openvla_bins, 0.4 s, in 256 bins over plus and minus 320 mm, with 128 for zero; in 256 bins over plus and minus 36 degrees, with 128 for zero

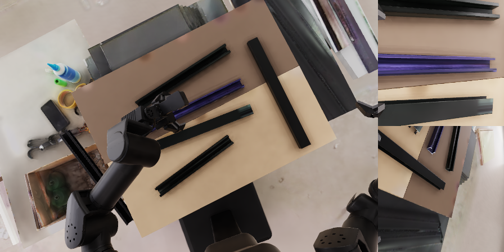R 509 -115 695, -61 -50 61, 64 -77 2, 107. L -41 -54 840, 48 -19 86, 44 90 -5, 99. Camera 919, -3 -4 -100

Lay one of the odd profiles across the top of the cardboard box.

128 128 128 128 128 128 255 128 129 134 129 128 128 159
